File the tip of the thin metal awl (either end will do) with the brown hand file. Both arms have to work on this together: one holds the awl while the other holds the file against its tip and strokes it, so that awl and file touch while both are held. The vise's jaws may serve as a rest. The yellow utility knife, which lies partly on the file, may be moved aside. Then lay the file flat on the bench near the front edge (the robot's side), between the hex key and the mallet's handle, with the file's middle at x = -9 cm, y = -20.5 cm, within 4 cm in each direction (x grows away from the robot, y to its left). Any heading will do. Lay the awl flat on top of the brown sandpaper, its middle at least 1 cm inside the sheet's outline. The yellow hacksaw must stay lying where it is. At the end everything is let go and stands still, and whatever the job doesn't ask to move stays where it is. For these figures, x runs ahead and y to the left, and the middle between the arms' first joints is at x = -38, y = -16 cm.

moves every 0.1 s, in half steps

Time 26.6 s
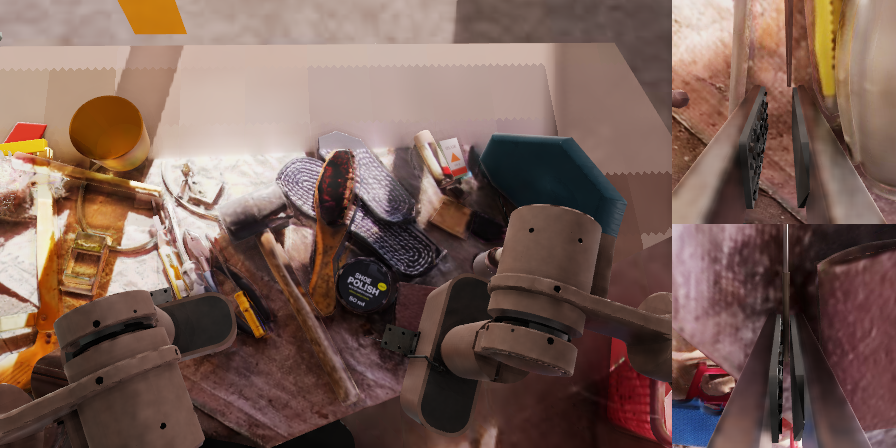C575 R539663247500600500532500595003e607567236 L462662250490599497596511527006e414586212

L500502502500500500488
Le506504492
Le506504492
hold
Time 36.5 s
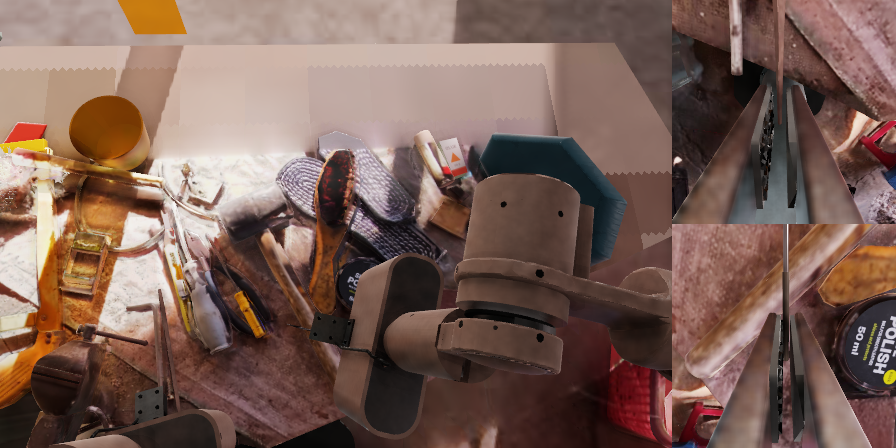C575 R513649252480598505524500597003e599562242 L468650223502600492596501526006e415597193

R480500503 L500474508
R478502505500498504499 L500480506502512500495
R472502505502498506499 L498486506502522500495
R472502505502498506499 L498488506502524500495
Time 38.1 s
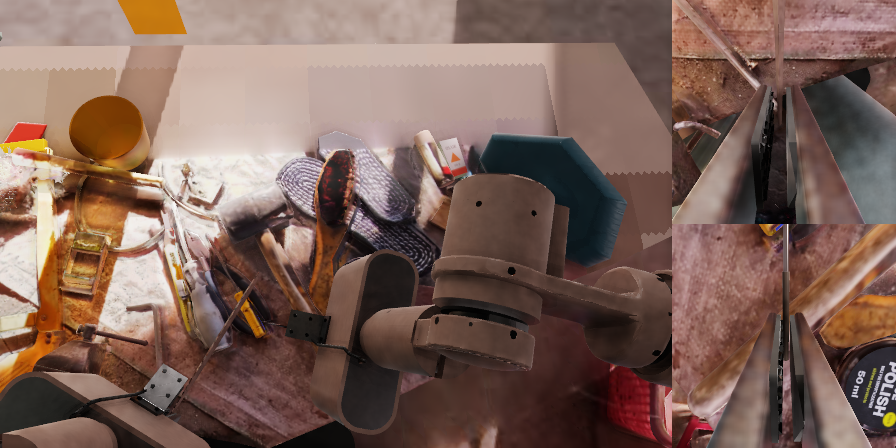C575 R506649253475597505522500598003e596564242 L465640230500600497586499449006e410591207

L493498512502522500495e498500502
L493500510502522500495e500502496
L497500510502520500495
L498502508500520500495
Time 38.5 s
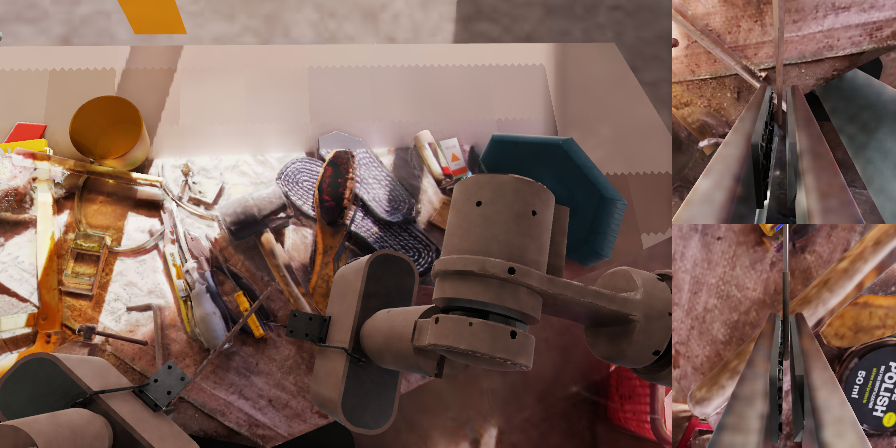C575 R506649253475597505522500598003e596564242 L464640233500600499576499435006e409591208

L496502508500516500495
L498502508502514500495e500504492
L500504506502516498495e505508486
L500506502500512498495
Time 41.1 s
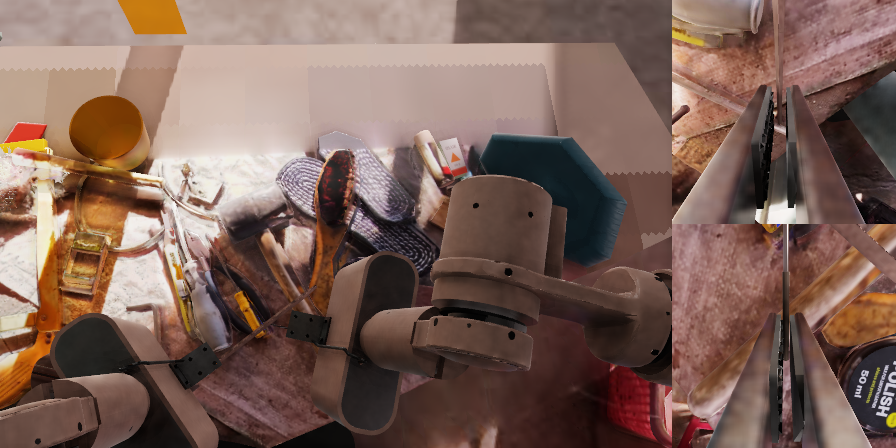C575 R506650253476597505522500598003e596563242 L469645239499600501561501421005e414590207

L525498519
L519498515
L498498500
L483500487
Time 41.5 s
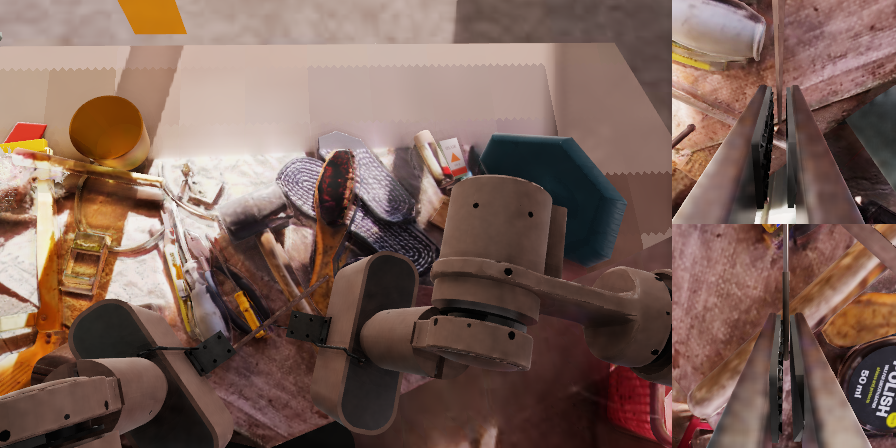C575 R506650253476597505522500598003e596563242 L472644241500600501561501421005e414588210

L479502483
L477504481
L477502481
L477502481
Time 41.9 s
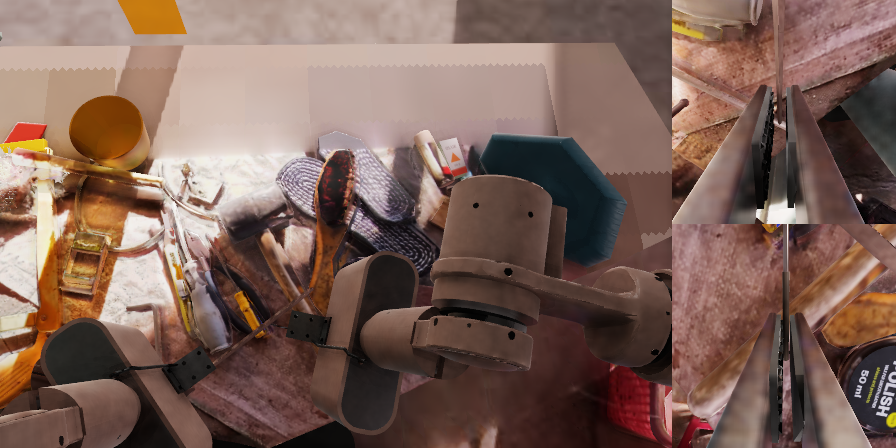C575 R506650253476597505522500598003e596563242 L467644237500600501561501421005e411591208

L477502483e491518476
L481502485e497516476
L502502498
L517500513
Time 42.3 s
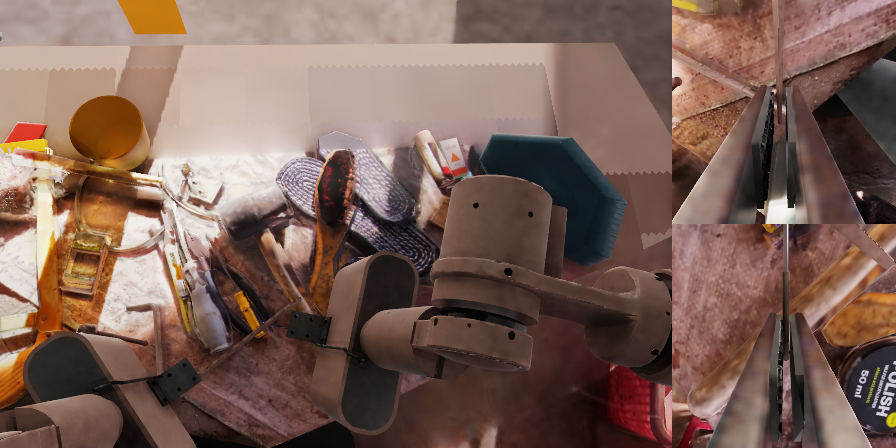C575 R506650253476597505522500598003e596563242 L465645236499600501561501421005e410593205

L521500517
L523498517
L523498517
L523498519
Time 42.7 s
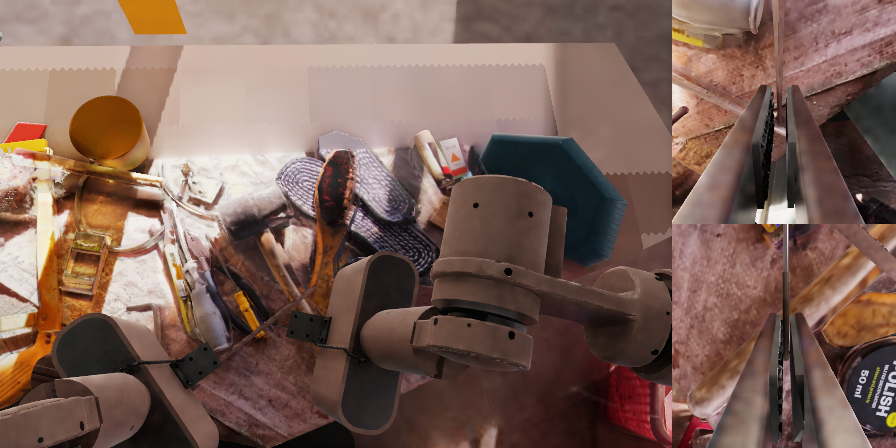C575 R506650253476597505522500597003e596563242 L469645239499600501561501421005e413590207

L523498517
L519498513
L500500500
L483500489
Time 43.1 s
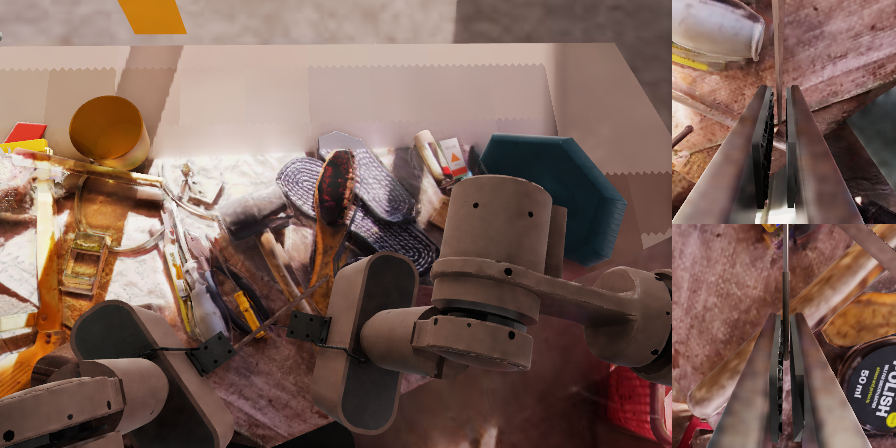C575 R506650253476597505522500598003e596563242 L472645241500600501561501421005e414588210

L479500483
L477504481
L477504481
L477502483
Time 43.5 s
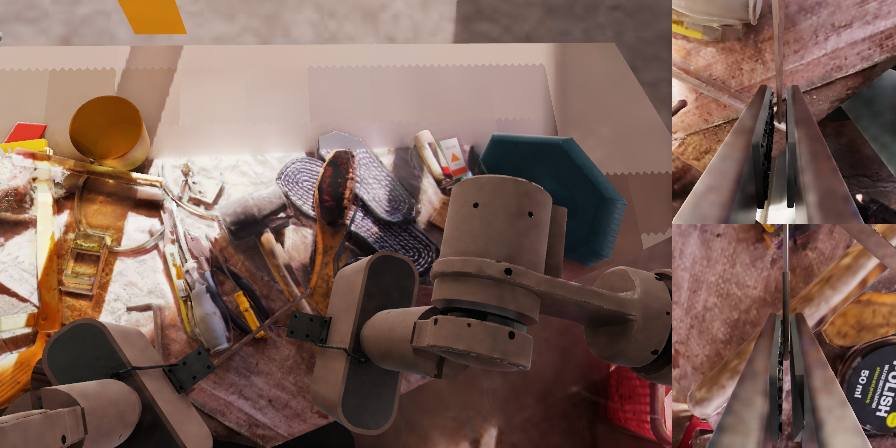C575 R506650253476597505522500598003e596563242 L467645237500600501561501421005e411591207

L477502483e493518476
L481502485e497516474
L498502496
L512500507
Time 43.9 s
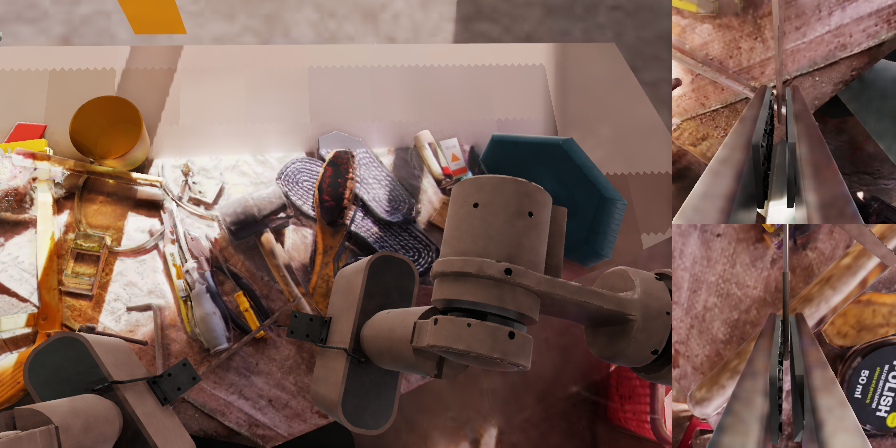C575 R506650253476597505522500598003e596563242 L464646235499600501561501421005e410593204

L515500511
L515500511
L513498511
L512498509
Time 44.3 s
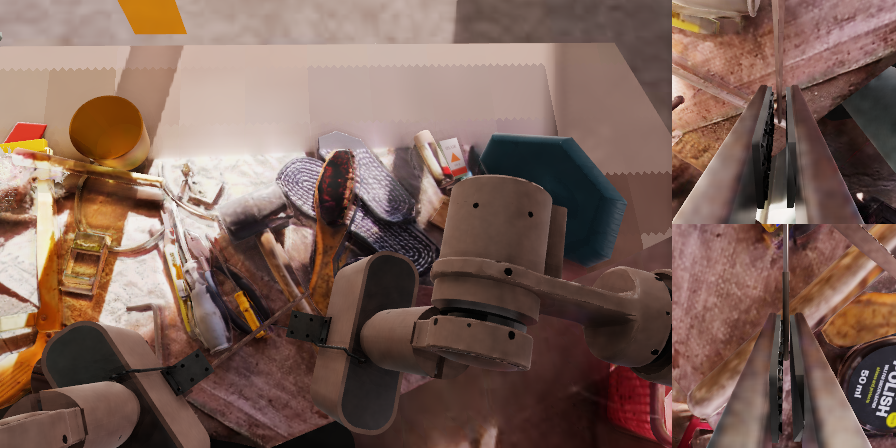C575 R506650253476597505522500598003e596563242 L467646237499600501561501421005e412592205

L512500507
L510500507
L508498506
L508498506
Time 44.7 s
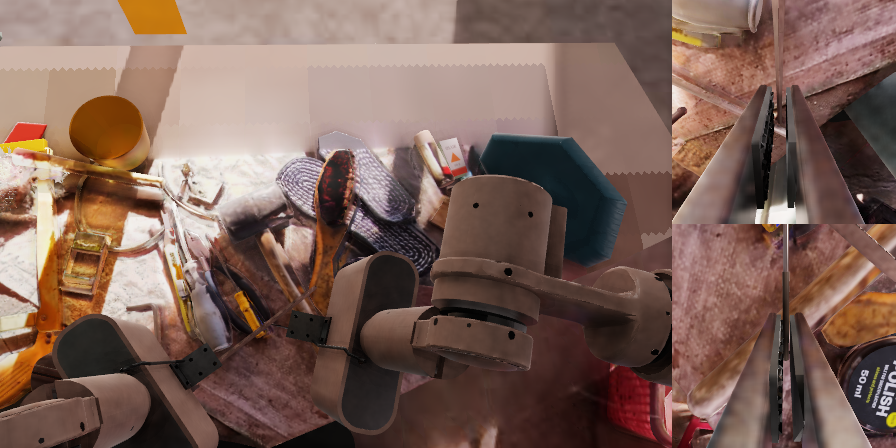C575 R506650253476597505522500598003e596563242 L469646239499600501561501421005e413591206

L508500506
L508500504
L506498504
L506498504
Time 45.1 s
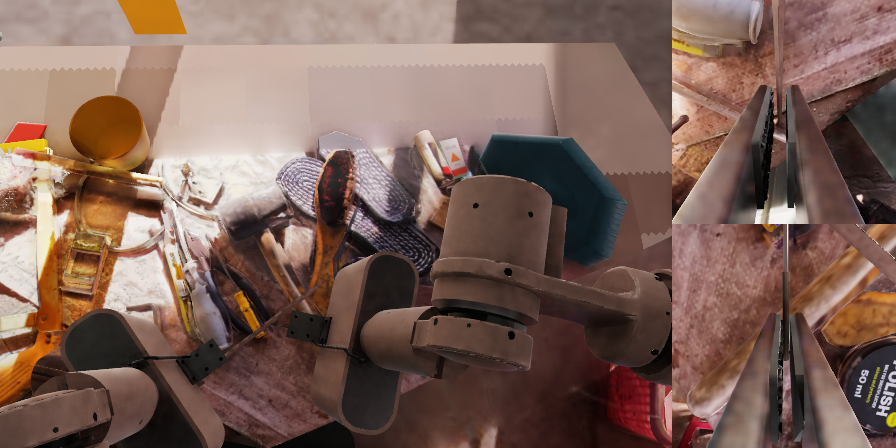C575 R506650253476597505522500598003e596563242 L470646240499600501561501421005e414590207

L504500504
L504500502
L504500502
L506500502
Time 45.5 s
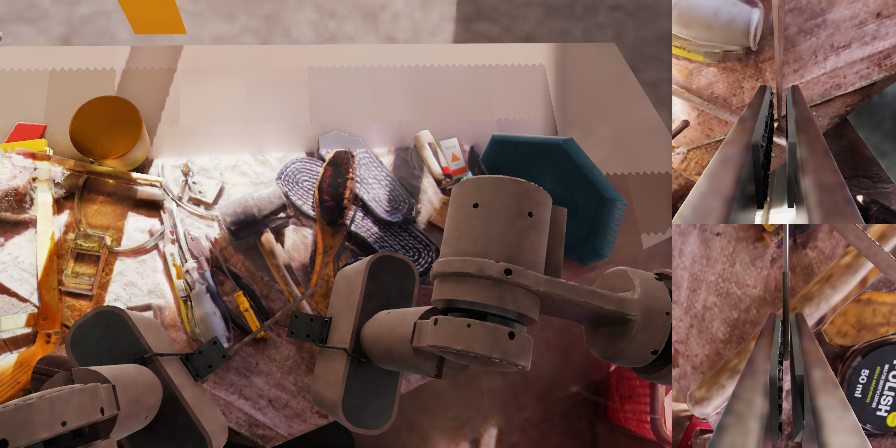C575 R507650253476597505522500597003e596563242 L471646240500600501561501421005e415589207

L504498504
L504498504
L504500502
L504500502
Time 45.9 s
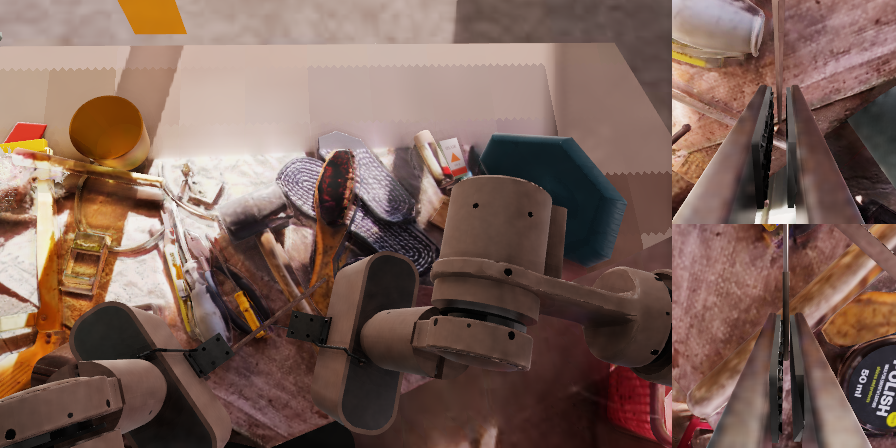C575 R507650253476597505522500597003e596563242 L471646241500600500561501421005e415588209

L504500504
L504500504
hold
hold
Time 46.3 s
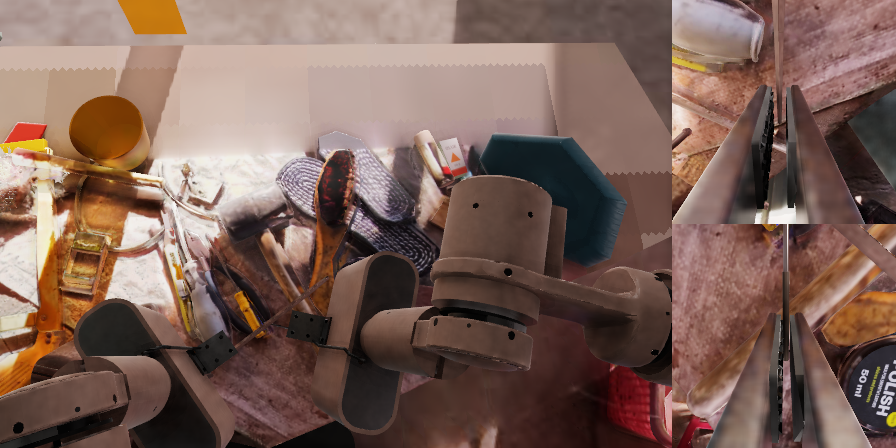C575 R507650253476597505522500598003e596563242 L472646241500600500561500421005e415588210

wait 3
R504502500 L502490500
R508502498 L502482500
R518502501 L490484493
R528502503500498496499 L483492487
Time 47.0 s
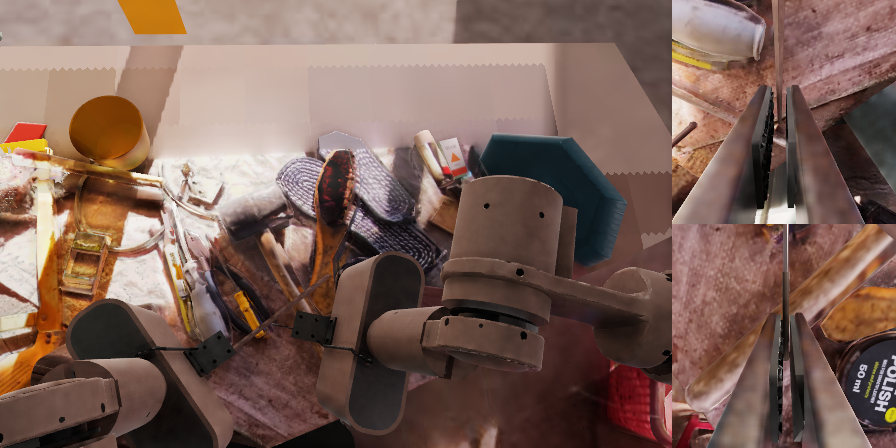C575 R508650253476597505521500598003e598562242 L472643241500600501561501421005e415587211

R532500506 L479496483
R526498505498500496499 L481498485
R526500505 L488500493498508500495
R528500505500498496499 L492502502498516502495
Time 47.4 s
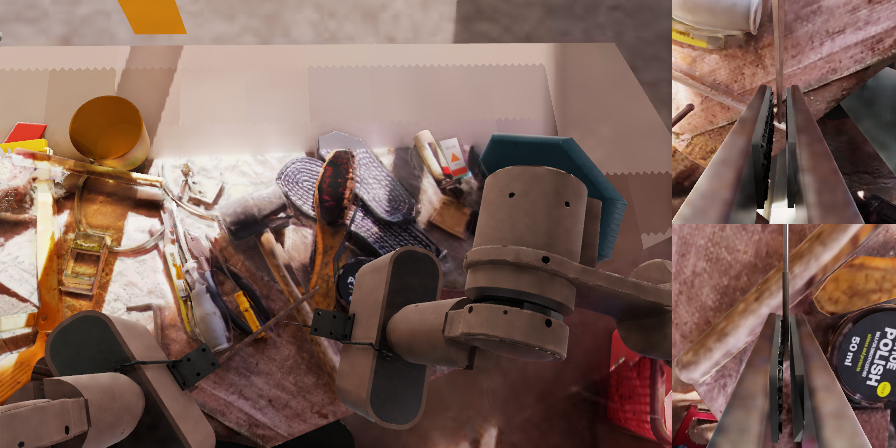C575 R514649253478597504520500598003e601561242 L469642239500600500558500419005e412589210

R532502506500498494499 L492502504500518502495
R526500505 L494502504502514500495e498504494
R526500505498500496499 L494504502500516500495e500506492
R528502505 L496506500498518500495
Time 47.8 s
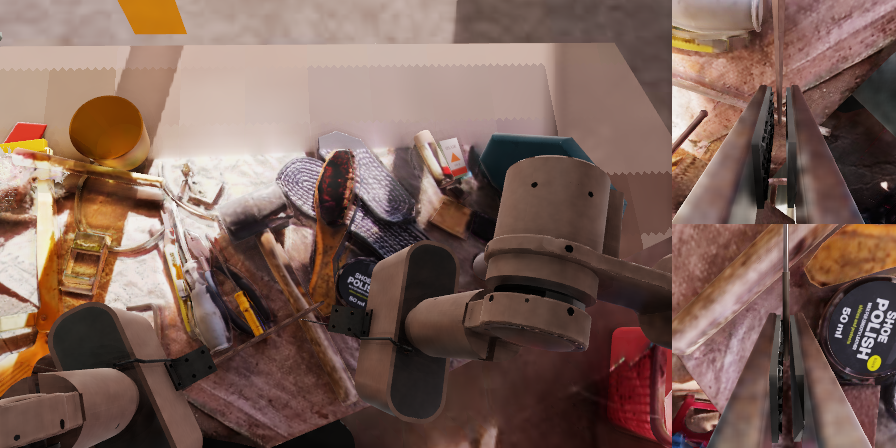C575 R519649254481598503519500598003e604559242 L467643239499600500547501412005e411589210

R530500504500500496499 L494506502500518502495
R528500503500498494499 L496504504500514502495
R526500505 L496506502500514500495
R528502505498500496499 L498508502500518500495e500506492
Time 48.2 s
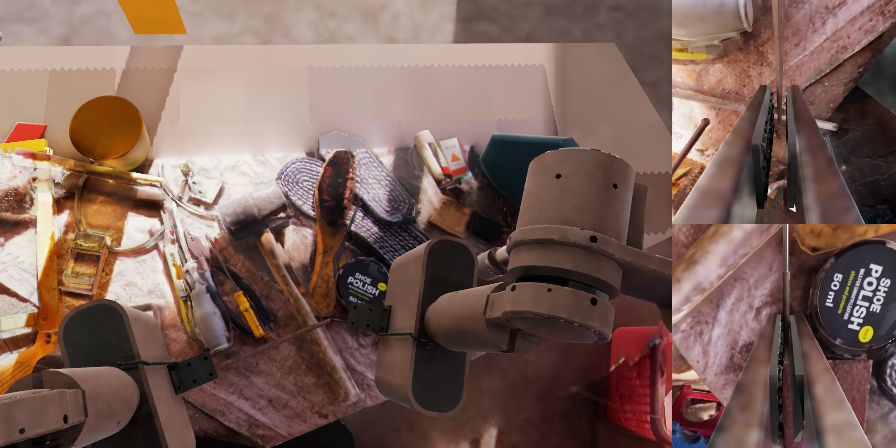C575 R525649255483599503518500598003e607558242 L466644240498600500536501407005e410589211

R530502506498500494499 L496508502500520502495e505506490
R524500505 L498506500500514500495
R526502505500500496499 L498506500500514500495
R530502506500498496499 L498508500500518502495
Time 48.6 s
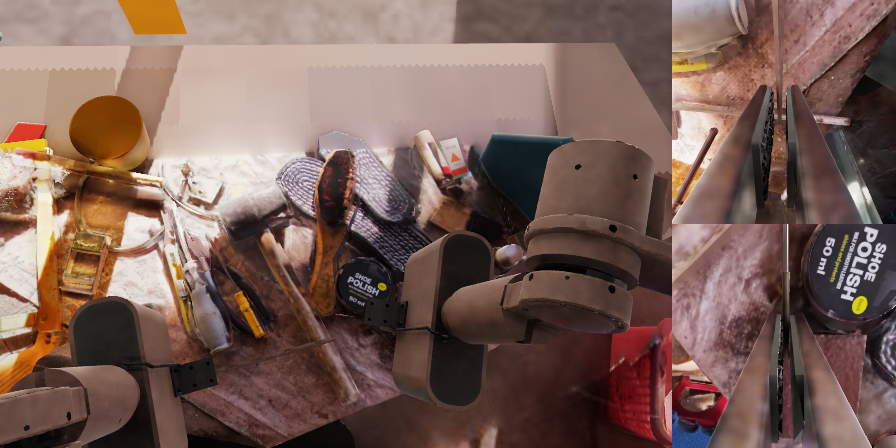C575 R530650256486599502517500599003e609556241 L466646240498600500524501403005e410589210

R530502506498498496499 L498508500500518502495e504504492
R526502505 L498506502500514500495e507506488
R526502503500500496499 L498508500500514500495
R530504504500500494499 L500508500500518502495
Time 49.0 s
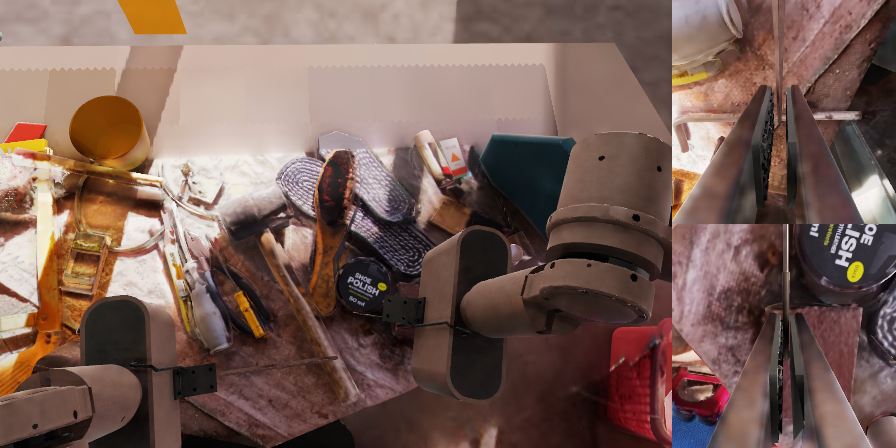C575 R535650257489599502516500599003e612555241 L466647240497600501511501401005e410590210

R530504506498498494499 L498510500500518502495
R526502505 L498508500500516500495e505506490
R526502505500500496499 L498506500500516500495e507506486
R530506504 L498508498498516502495
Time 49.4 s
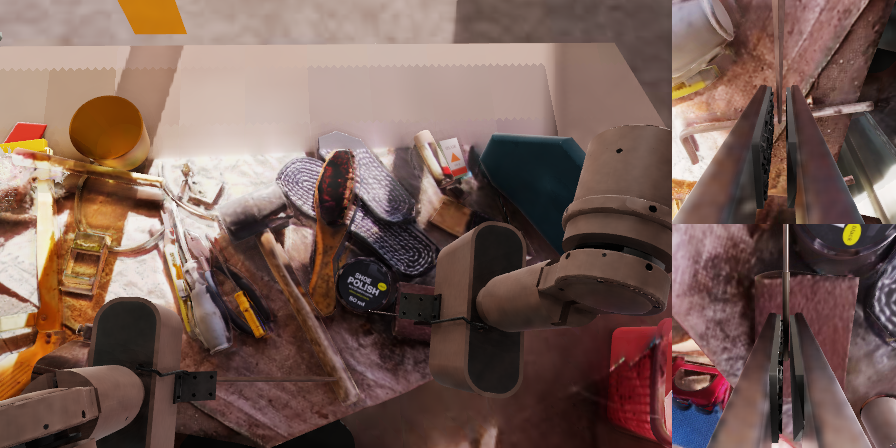C575 R541650258492600501514500599003e614554240 L465649240496600501498501400005e409590209

R530506504500500496499 L500508500498518502495
R526504505498500496499 L500506502500514500495
R524506505498498496499 L500506500500514500495e507506486
R528508505500500494499 L498508500500518502495e509508484
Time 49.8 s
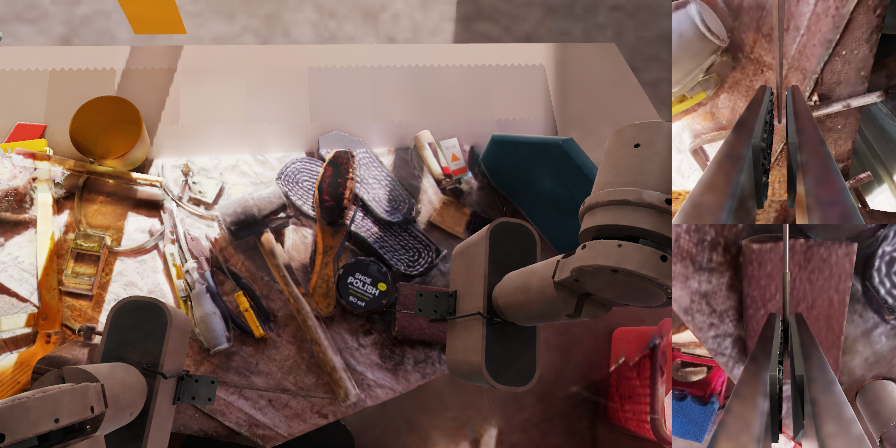C575 R546652258495600500513500599003e616553240 L465650241496600501486501401005e409590209

R528510503 L502508498500516500495
R524508503498500496499 L500508498500516500495
R520512503 L498514500500508502495
R516514503500498496499 L500518500e509510480
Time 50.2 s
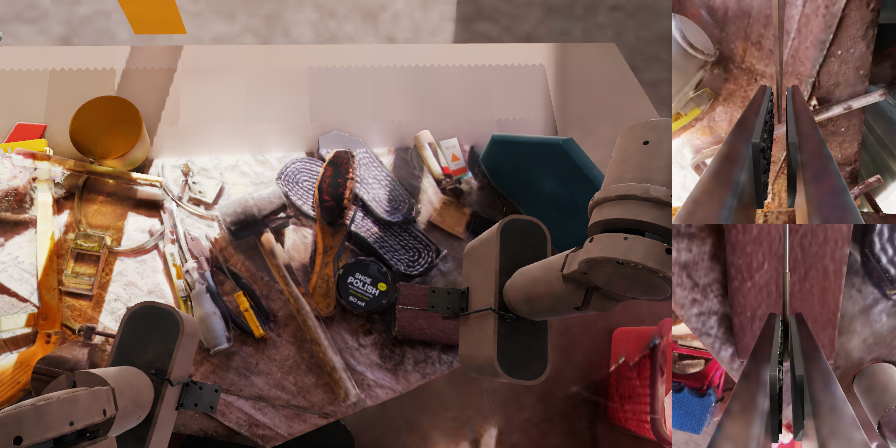C575 R550653260497600500512500599003e617553239 L465653240495600502477501403005e410591208

R514514501 L500516500e511512477
R512512501 L502516496
R510512501500500498499 L502514498
R510510501 L500514498
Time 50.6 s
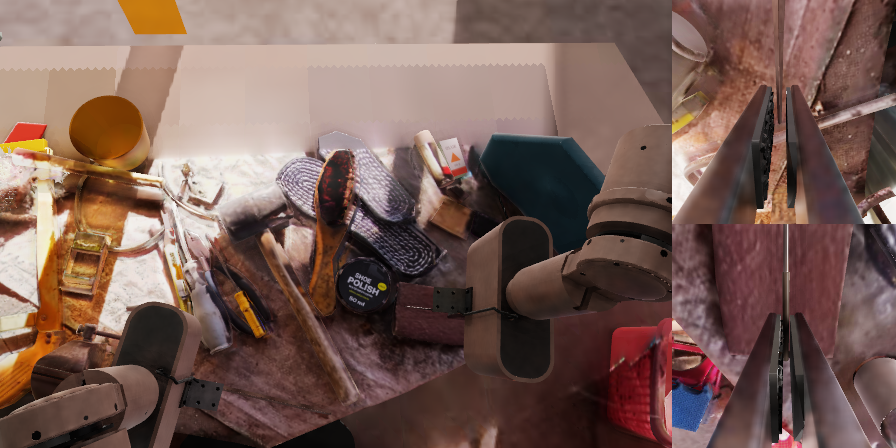C575 R552655260499600500512500599003e617553239 L465656240495600502478501403005e411592205

R506508500498500498499 L500510500
R504508500e496512496 L500508500e507508484
R502508500 L500510498e507508480
R502508500 L500510496
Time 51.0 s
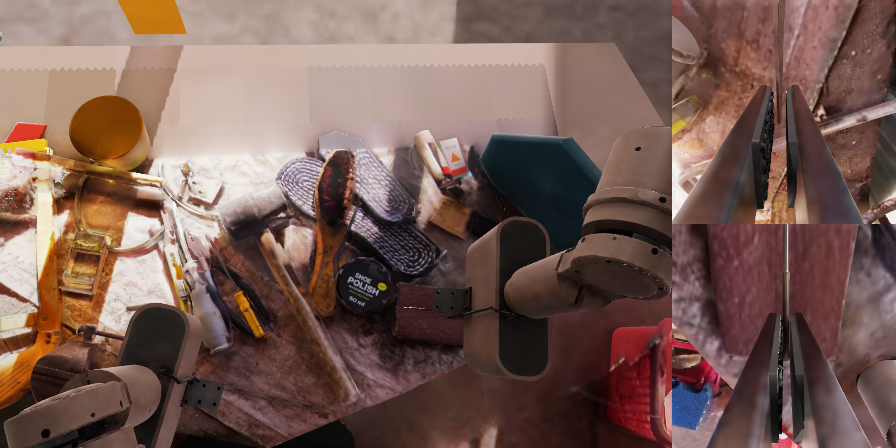C575 R553657260499600500511500599003e617555238 L465658240495600502478501403005e412593203

R502506500 L500508498
R502506498 L500506500
R500506500 L500506500
R500506500 L500506500
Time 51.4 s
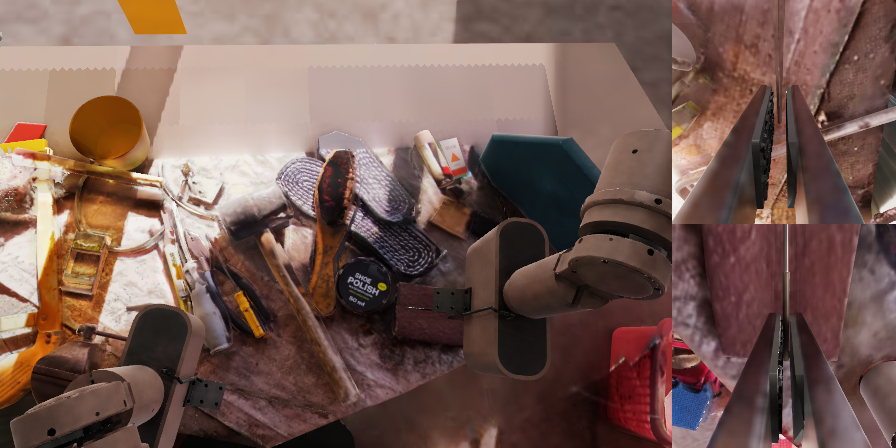C575 R553658260500600500511500599003e617555238 L465659240495600502478501403005e412594203

R502506500 L500506500
R502504500 L500506500e505506486
R502504500 L500504500e507506486
R502504500 L500504498
